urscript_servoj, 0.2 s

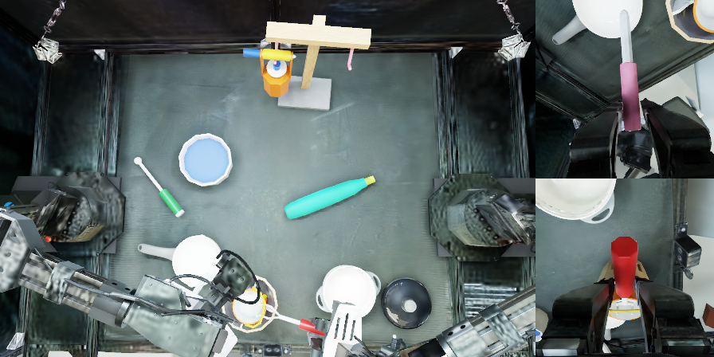R joints 35 8 6 -13 64 -128, -216 -77 154, 5 29 -96, -98 21 2, 17. L joints -22 12 -9 -13 104 -73, -178 163 205, -9 34 -93, -66 -72 -20, 17. Camera -3 -5 843, 11 3 -99, 1 -100 -3
servoj([0.6046, 0.1384, 0.0972, -0.2298, 1.1128, -2.2266]) # right
rq_move(187) # right
servoj([-0.3780, 0.2159, -0.1629, -0.2238, 1.8093, -1.2767]) # left
rq_move(190) # left

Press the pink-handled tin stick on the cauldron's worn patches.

rq_move(255) # right
servoj([-0.5225, 0.1483, -0.0278, -0.0525, 1.7124, -1.3919]) # left
rq_move(255) # left
